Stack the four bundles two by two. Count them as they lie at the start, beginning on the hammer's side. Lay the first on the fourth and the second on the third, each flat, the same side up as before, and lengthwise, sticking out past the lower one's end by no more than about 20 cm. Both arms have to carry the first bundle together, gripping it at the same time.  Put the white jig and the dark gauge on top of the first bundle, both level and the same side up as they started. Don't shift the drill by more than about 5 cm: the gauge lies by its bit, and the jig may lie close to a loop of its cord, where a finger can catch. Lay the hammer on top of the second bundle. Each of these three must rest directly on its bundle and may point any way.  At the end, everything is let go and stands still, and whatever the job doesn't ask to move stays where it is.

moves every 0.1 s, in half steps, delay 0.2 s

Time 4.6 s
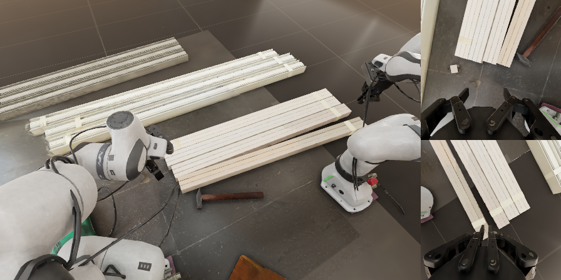C556 R679704440486599508508493599014e680596323 L445708351502600508562505422088e436581243

R588560512496458483500 L574562490491534505500
R584556512496462485500e519482573 L567554492492530503500
R569542512497468488500e515488561 L552540496493524501500
R559534514498472488500 L539528499496518500500
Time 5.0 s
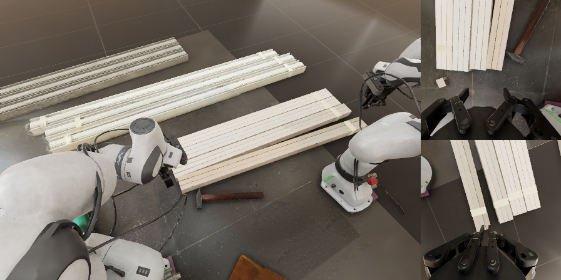C556 R689714440491600504489495599014e682593332 L455718349500600503547503412088e437579255

R553528514500476489500 L532518503498512499500
R546526513501478492500 L529514504498510499500
R541522511501482492500 L525510502498508499500
R537518511501484494500 L525508502498508499500
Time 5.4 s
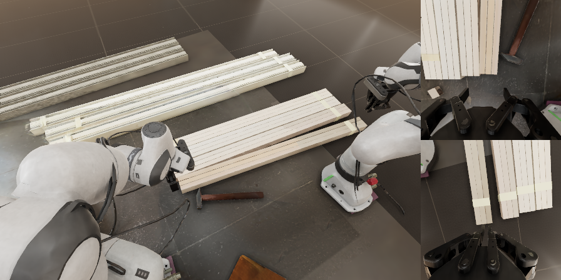C556 R697719440495600501476498597014e684591338 L460723348499600501539501408088e438578262

R528510512501488494500 L521504502499506497500
R528510512502490494500 L518502503
R528510512502488494500 L515498504
R528512510502488494500 L513498506
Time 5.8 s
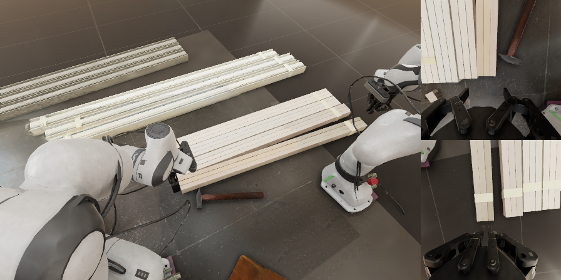C556 R700722440497600500471500596014e685591342 L461724347499600500537500407088e439578264

R528512510502488494500 L513496506
R524510510502490496500 L513498506
R519506511502492496500 L512498503
R517502512503494497500 L508500501
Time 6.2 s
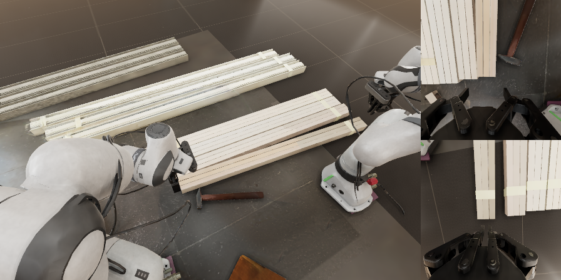C556 R702724440499600499467500594014e685590344 L462724347500600500536500407088e439578264

R514500513503494497500 L504500502
R514500513503494497500
R513500510503496497500
R511500509
